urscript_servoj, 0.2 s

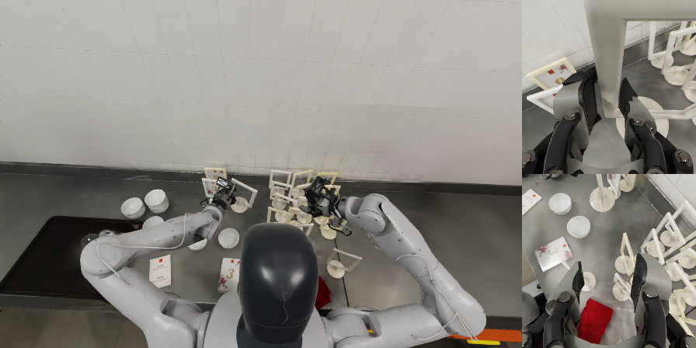R joints -110 23 152 -112 35 -12 53, 401 -139 465, 46 71 -54, 84 -53 1, 51. L joints 129 37 -131 -122 -18 36 6, 548 161 330, 92 -29 -26, -34 -92 -20, 18. Camera -60 35 1157, 65 -1 -76, 3 -100 3
servoj([-1.9186, 0.3936, 2.6524, -1.9631, 0.6063, -0.2101, 0.9252]) # right
rq_move(147) # right
servoj([2.2495, 0.6484, -2.2946, -2.1328, -0.3087, 0.6360, 0.0982]) # left
rq_move(218) # left

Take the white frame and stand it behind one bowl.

servoj([-1.8719, 0.2572, 2.6475, -1.8842, 0.6317, -0.3598, 1.1422]) # right
rq_move(146) # right
servoj([2.4521, 0.5977, -2.3530, -2.1150, -0.4545, 0.7330, 0.2783]) # left
rq_move(255) # left
